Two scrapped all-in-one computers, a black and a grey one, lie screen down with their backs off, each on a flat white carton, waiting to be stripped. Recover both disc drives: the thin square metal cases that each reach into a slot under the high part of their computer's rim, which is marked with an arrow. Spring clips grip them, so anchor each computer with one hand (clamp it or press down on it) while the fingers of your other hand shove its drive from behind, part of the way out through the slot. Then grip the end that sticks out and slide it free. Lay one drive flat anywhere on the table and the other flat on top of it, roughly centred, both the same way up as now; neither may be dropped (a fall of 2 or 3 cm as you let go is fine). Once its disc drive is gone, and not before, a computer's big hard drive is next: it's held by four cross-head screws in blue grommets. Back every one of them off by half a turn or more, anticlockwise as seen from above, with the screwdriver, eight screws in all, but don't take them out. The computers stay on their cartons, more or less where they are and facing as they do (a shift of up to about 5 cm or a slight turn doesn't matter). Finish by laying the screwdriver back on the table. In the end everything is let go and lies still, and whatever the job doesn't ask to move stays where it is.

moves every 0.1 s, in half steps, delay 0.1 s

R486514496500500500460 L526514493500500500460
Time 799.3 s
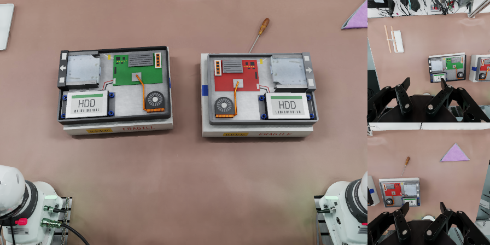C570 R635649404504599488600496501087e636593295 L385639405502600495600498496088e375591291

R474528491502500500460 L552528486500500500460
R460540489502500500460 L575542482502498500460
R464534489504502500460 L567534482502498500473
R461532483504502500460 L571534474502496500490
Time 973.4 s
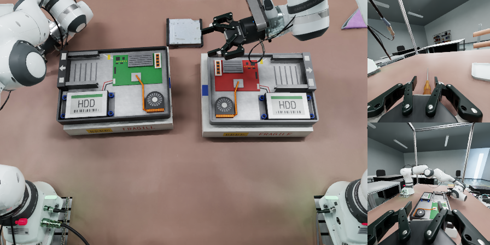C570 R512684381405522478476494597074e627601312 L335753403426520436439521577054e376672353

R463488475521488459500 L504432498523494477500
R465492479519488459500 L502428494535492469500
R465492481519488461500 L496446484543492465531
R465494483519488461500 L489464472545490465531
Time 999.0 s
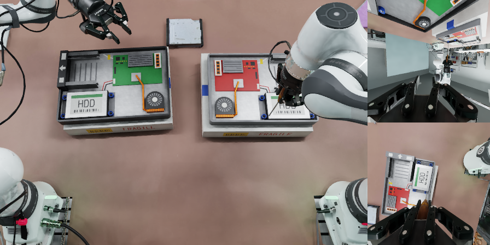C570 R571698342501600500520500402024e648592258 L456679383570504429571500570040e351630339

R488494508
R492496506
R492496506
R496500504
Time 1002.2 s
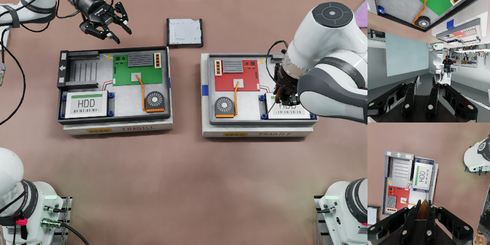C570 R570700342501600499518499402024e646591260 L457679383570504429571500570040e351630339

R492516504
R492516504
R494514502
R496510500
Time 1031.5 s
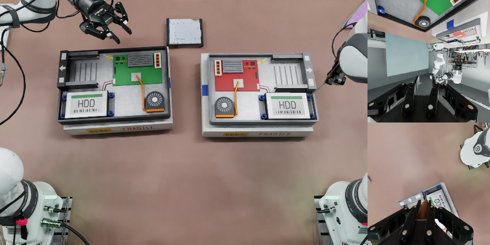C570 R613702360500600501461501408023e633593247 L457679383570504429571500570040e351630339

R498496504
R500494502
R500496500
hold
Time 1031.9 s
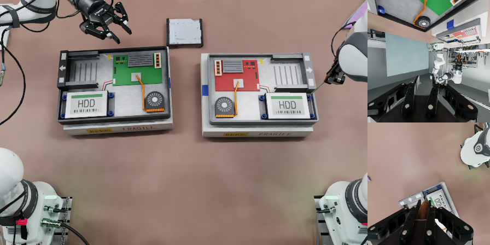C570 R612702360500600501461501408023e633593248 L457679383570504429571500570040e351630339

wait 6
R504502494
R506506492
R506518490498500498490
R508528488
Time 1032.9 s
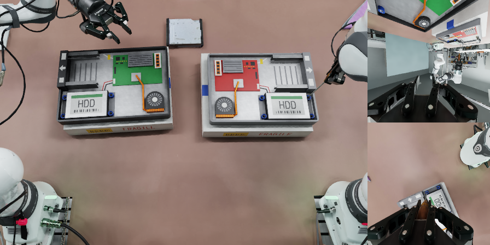C570 R612702360500600500461500408023e633593248 L457679383570504429571500570040e351630339

R507542484496500498490
R507552482494500498490
R507556482494500498490
R507566476492498498490
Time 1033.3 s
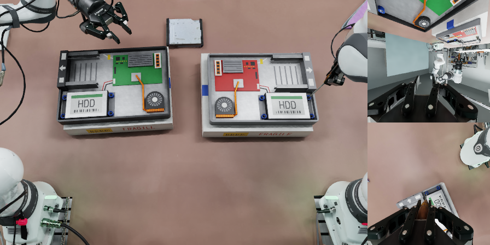C570 R613703360500600500461500408023e633593249 L457679383570504429571500570040e351630339

R507574472492498498490
R509580470490498498490
R509584468490500496490
R511582474490486498490
R511582480490472498490
R511580482490470498490
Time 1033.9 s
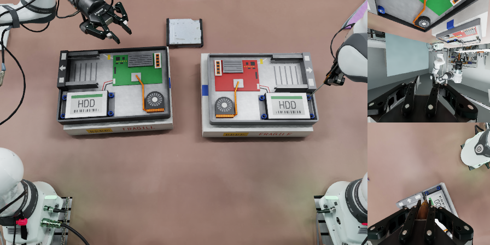C570 R613703360500600500466500406023e633593249 L457679383570504429571500570040e351630339

R511576482490432498490
R511574482490394500490
R511572482490362500490
R509572480490348500490
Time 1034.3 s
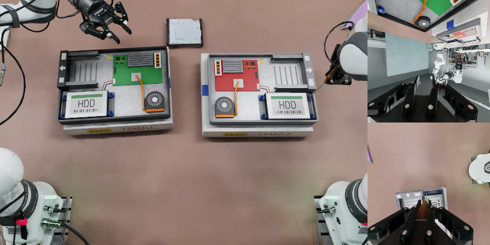C570 R614704361499600500510500400023e634592250 L457679383570504429571500570040e351630339

R505572478490342498490
R505562476492326498490e537492543
R503568476494276498490e548490549
R503574474494254500490e556490554
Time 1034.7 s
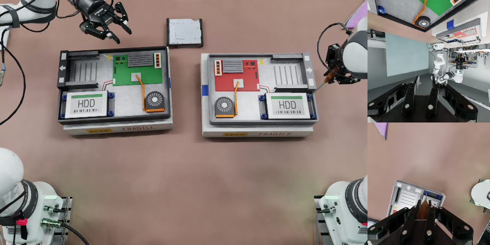C570 R614704361498600500549501413023e637592252 L457679383570504429571500570040e351630339

R505578472492248500490e558490558
R505580470492244498490e554492560
R505582468492244498490e550492560
R507584466492244498490e548494561
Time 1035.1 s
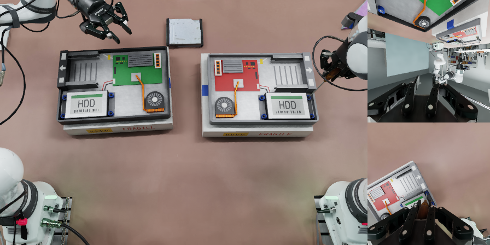C570 R614704362497600501597503477023e643592254 L457679383570504429571500570040e351630339

R509584464492244496490e544494561
R511584462492244496490e542496561
R513584462492244496490e542496559
R515582462492244494490e540498557
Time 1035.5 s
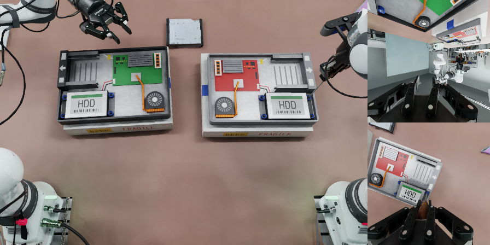C570 R613704363496600501582503557023e648592256 L457679383570504429571500570040e351630339

R517580461492244494490e542498555
R521578461494244494490e542500553
R523574461494246494490e544502549
R525572463496246494490e545504545
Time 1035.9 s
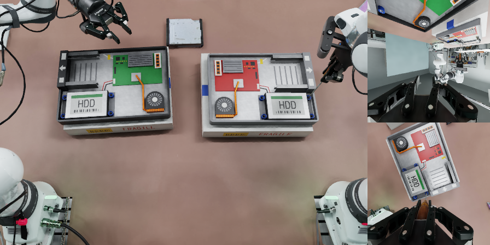C570 R612704363495600499512501599023e653592259 L457679383570504429571500570040e351630339

R527572465496294492490e535504539
R527568465496344492490e527502533
R525564465496392492490
R521562463494440492490
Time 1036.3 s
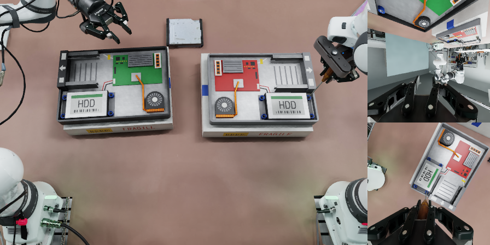C570 R613704363497600498440500580024e656593261 L457679383570504429571500570040e351630339

R500500500500500500490
R500500500500500500490
hold
hold
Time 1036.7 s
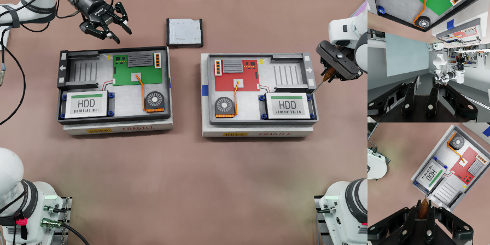C570 R614704364497600498436499577023e657593262 L457679383570504429571500570040e351630339

hold
Re498500500
Re498500498
hold
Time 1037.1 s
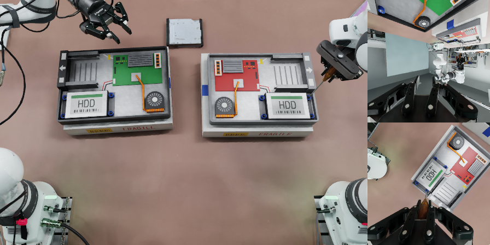C570 R614704364497600498436499577023e658593262 L457679383570504429571500570040e351630339

hold
hold
hold
hold
hold
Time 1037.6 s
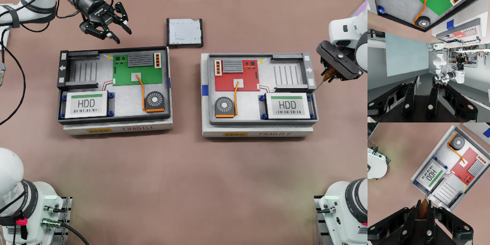C570 R613704364497600498435499576023e658593262 L457679383570504429571500570040e351630339

hold
R500458500502500496490
R502414500504502492490
R504406500504502494490
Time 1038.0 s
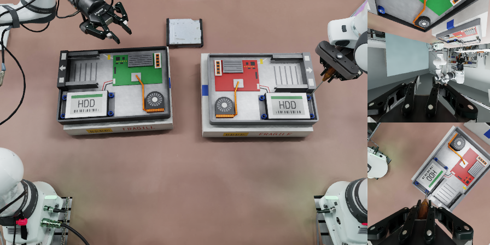C570 R612702364499600498434501575023e657593261 L457679383570504429571500570040e351630339

R506414502506504496490
R512446498506552500490
R516472496504602500490
R514488494504638500490
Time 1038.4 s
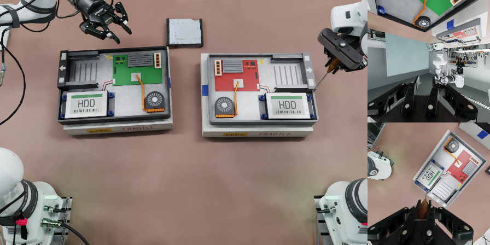C570 R612692365501600500449501586023e657593258 L457679383570504429571500570040e351630339

R508494492502652502490
R504498492502658504490
R504502492502660504490
R504506496502662506490
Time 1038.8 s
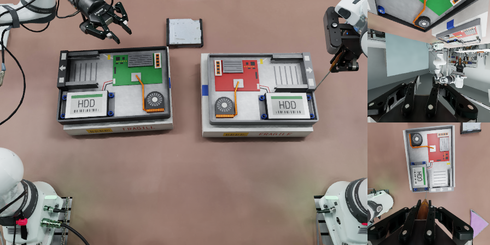C570 R613690364503600500525499597023e652593255 L456679383570504429571500570040e351630339

R504506500502664506490
R504508502504664506490
R502508506504664504490
R502508506504664504490
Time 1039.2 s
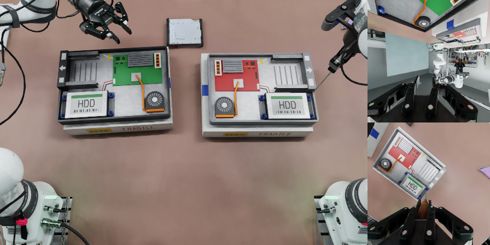C570 R613690362503600499588498547023e646593252 L456679383570504429571500570040e351630339

R502508506506664504490
R502508508506664504490
R504506508506664504490
R504506508506664506490
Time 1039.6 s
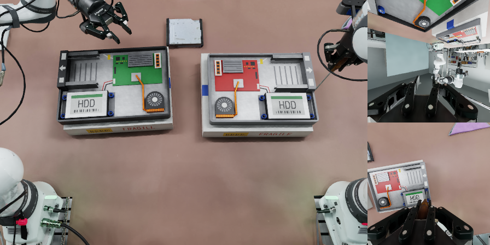C570 R612690362503600499594497466023e639593250 L456679383570504429571500570040e351630339

R504504508506664506490
R506502508506662504490
R506500508508662504490
R506498508508664504490
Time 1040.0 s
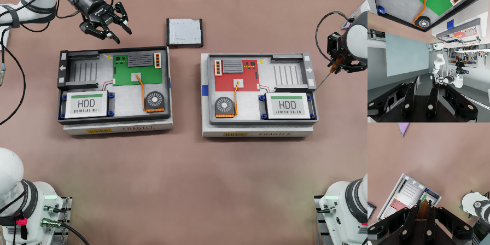C570 R612691362502600498538497408023e633593249 L456679383570504429571500570040e351630339

R506496506508664502490
R503492476508626502490
R500490446508590502490
R498488426506560504490e465548393
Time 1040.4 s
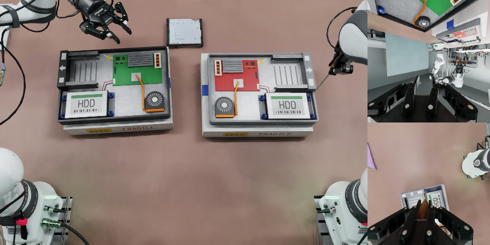C570 R610693361502600497472498404023e627594246 L456679383570504429571500570040e351630339

R501488410508538502490e474560373
R505490412510524502490
R508492420510514502490
R506494430510510502490
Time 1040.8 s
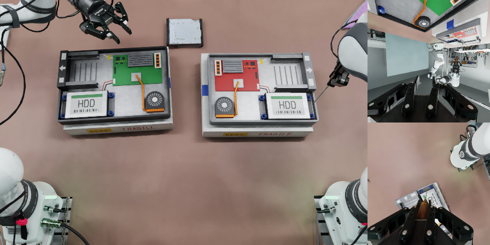C570 R609692350502600497460498408023e625599236 L456679383570504429571500570040e351630339

R502496450508508504490
R501508468508508504490
R499516482506508504490
R500522490504508504490
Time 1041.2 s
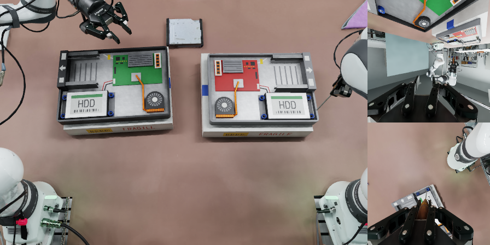C570 R609692344503600498459499409023e625603228 L456679383570504429571500570040e351630339

R500522496506508506490
R498522502508508506490
R498522504508506506490
R496522504508506506490
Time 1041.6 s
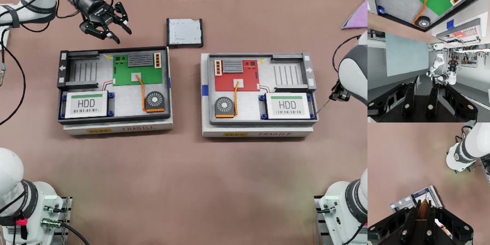C570 R610696343503600497459499409023e624604227 L456679383570504429571500570040e351630339

R496518504506506506490
R496512504506506506490
R494506506506506506490
R494504506506506506490
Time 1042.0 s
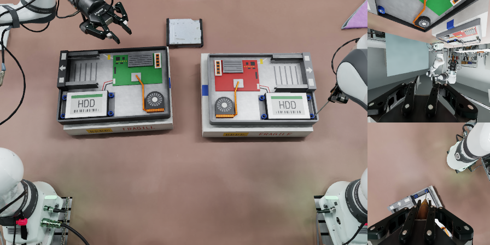C570 R610698343503600497458499409023e624604227 L456679383570504429571500570040e351630339

R494502506506506506490
R494502506506506506490
R496502504506504504490
hold
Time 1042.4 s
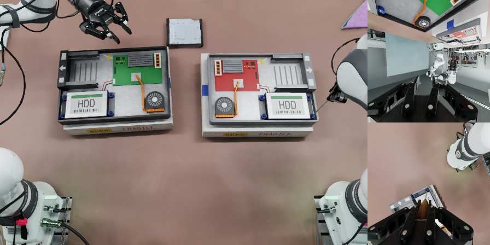C570 R609698344501600499457499410023e624604227 L456679383570504429571500570040e351630339

hold
R502496498
R502496498
R502496498
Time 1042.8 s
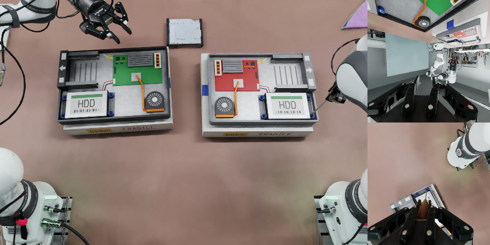C570 R609698344501600500456500410023e625604227 L456679383570504429571500570040e351630339

R502496498
hold
hold
hold
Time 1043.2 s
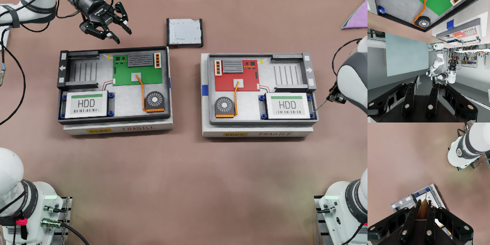C570 R609698344501600501456501410023e625605225 L456679383570504429571500570040e351630339

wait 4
R502508498
R504512498
R504512498
R502514500
R500514504
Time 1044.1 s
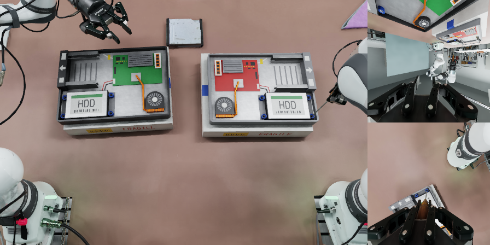C570 R610699343501600500456500410023e625605225 L456679383570504429571500570040e351630339

R498514506
R498512506
R498514506
R498516506
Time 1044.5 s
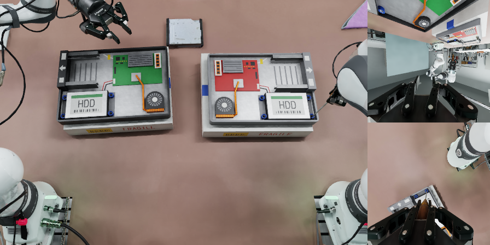C570 R610700342501600500456500410023e625605225 L456679383570504429571500570040e351630339

R498514506
R496512506
R496508508
R496506508
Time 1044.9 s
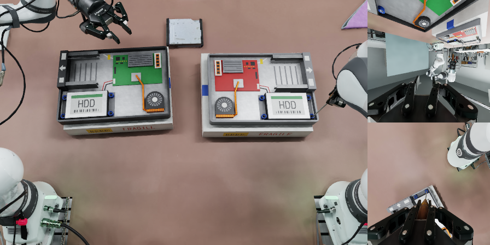C570 R610701342501600500456500410023e625605225 L456679383570504429571500570040e351630339

R496506508
R496506508
R496506506
R496506504
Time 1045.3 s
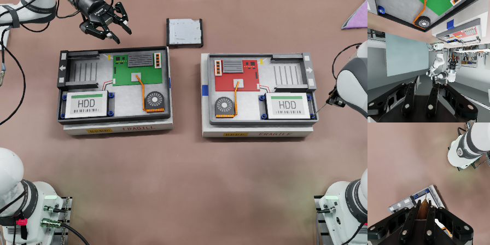C570 R610701343500600501456501410023e625605225 L456679383570504429571500570040e351630339

R496506504
R498506502
R498504502
hold
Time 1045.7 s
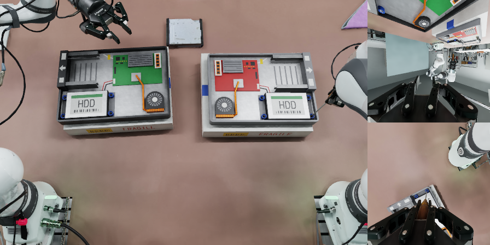C570 R610702343501600501457501410023e625605226 L456679383570504429571500570040e351630339

hold
hold
R500496502
R500496502
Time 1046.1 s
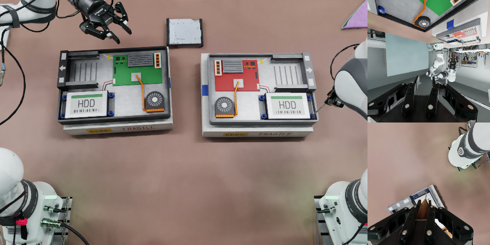C570 R610702343500600501457501410023e625604226 L456679383570504429571500570040e351630339

R500496502
R500496502
R500496502
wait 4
R504502498
R506506496
R506516492498502500490
R506528488496500498490
R507540484494500498490
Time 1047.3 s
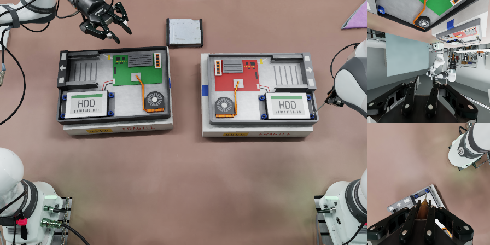C570 R610703343500600500456500410023e625604227 L456679383570504429571500570040e351630339

R509552482494500498490
R511564478492500498490
R511574472490500498490
R513578470490500498490
R519578471490492498490
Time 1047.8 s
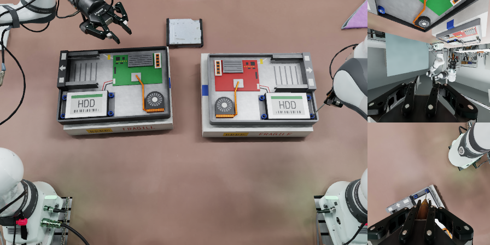C570 R610703343500600500456501410023e625604227 L456679383570504429571500570040e351630339

R525574473488482498490
R531572477488476498490e497482530
R533568479488476498490e497482530
R533566479488436498490
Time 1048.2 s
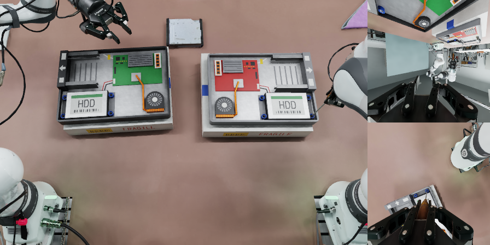C570 R610703343500600500466500406023e625603228 L456679383570504429571500570040e351630339

R531564477490396498490
R531562475490366500490
R527562475492350498490
R523564473492344498490
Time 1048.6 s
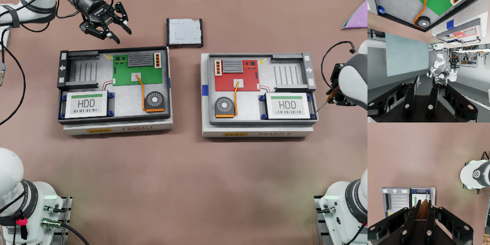C570 R612703344498600499524499403023e629602230 L456679383570504429571500570040e351630339

R519564473494340498490
R517566471494340498490
R515566470494338498490
R515568466492338496490
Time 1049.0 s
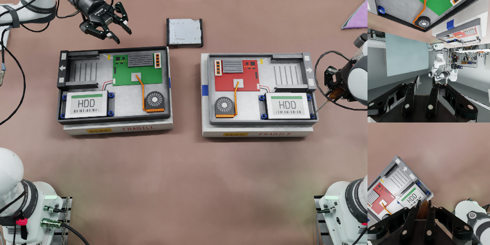C570 R613704345498600499588502452023e639599233 L456679383570504429571500570040e351630339

R515568464492338496490
R517570461492338494490
R519570461492338494490
R519572461492338494490
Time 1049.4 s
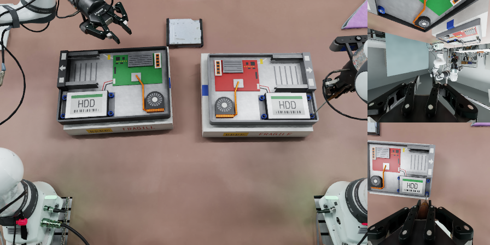C570 R613704346496600500595503532023e649599236 L456679383570504429571500570040e351630339

R521572461492338492490
R523570459492336492490
R525568459492336490490
R527566461494336490490
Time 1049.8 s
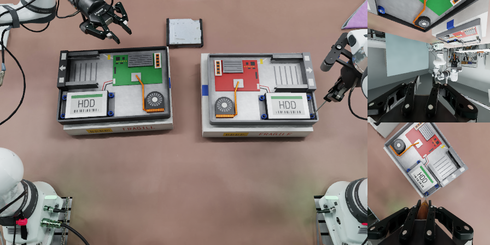C570 R612704346495600499540503591023e659599241 L456679383570504429571500570040e351630339

R529564461494336490490
R531562463496336490490
R531560463498336492490
R527560463498384492490
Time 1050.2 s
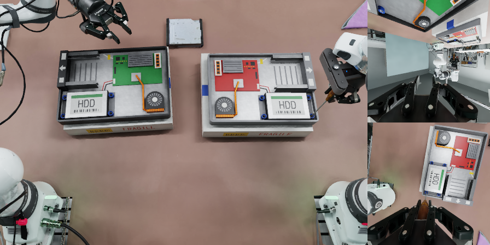C570 R613704346497600497460501592024e666600245 L456679383570504429571500570040e351630339

R519556461496432492490
R513556458496466492490
R509554454494480492490
R500500500500500500490
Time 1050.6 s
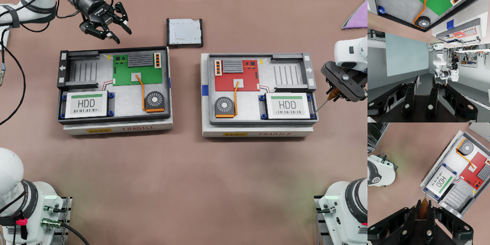C570 R614704347498600498438500578023e670601247 L456679383570504429571500570040e351630339

R500500500500500500490
hold
hold
R496500498
